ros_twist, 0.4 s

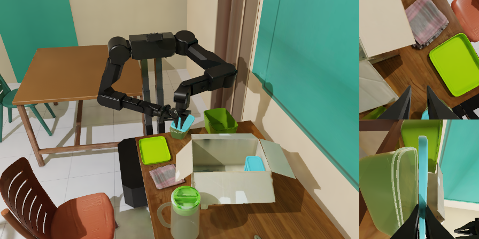R 201 87 90, 59 79 -15, 8 14 99, 8. L 466 48 218, 25 -15 -96, -55 -84 -1, 22. Camera 1658 -246 1105, -80 20 -57, 24 97 0

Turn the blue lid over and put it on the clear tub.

right_twist: {linear: {x: 0.000, y: 0.000, z: -0.002}, angular: {x: 0.00, y: 0.00, z: 0.00}}
right_gripper: {position: 0.000}
left_twist: {linear: {x: 0.000, y: 0.001, z: 0.001}, angular: {x: 0.00, y: 0.00, z: 0.00}}
left_gripper: {position: 0.022}
